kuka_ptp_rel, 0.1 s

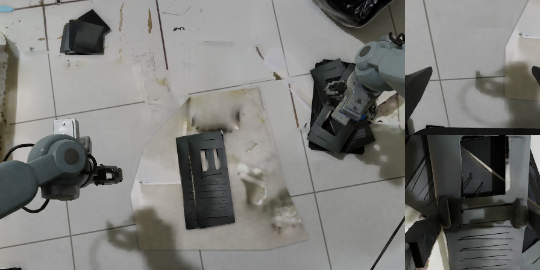R joints 12 57 -114 60 -1 16 -27, 444 -344 31, -1 -1 -100, 63 78 -1, 87. L joints -5 -28 83 -108 -132 25 -49, 312 266 151, 0 0 -100, 0 -100 0, 101. Camera 139 45 1331, 21 -2 -98, -11 -99 0

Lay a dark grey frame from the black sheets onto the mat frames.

R: PTP_REL {A1 0.39, A2 -0.14, A3 -0.04, A4 0.44, A5 0.02, A6 -0.15, A7 -0.07}
R: GRIP(76.3)
